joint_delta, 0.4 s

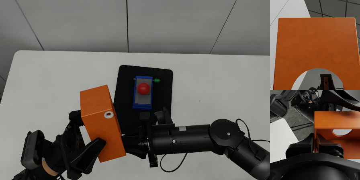R joints 46 70 -53 88 45 19, 122 52 402, -3 99 -17, 43 17 89, 3. L joints -52 48 -18 6 -60 -40, 146 95 463, 45 -70 56, -87 -19 46, 99. Camera -11 13 952, 44 0 -90, 1 -100 0

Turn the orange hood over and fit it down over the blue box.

R500500500500500500497 L497500499497500504497
